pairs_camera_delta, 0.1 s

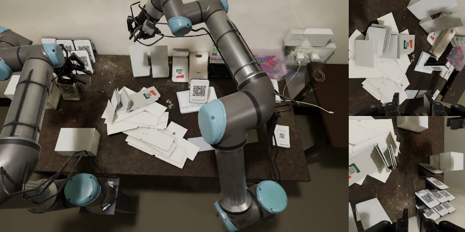R -183 -352 937, -59 30 75, -80 -32 -51, 17. L -369 -162 881, 70 33 63, 62 -72 -31, 42. Camera 1055, -1 -46 -89

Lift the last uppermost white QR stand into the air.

R: position x=+0 y=+0 z=+0 rotation rx=+0.0 ry=+0.0 rz=+0.1 grip=+1 | L: position x=-1 y=+6 z=+0 rotation rx=+0.5 ry=+0.2 rz=+0.4 grip=-1
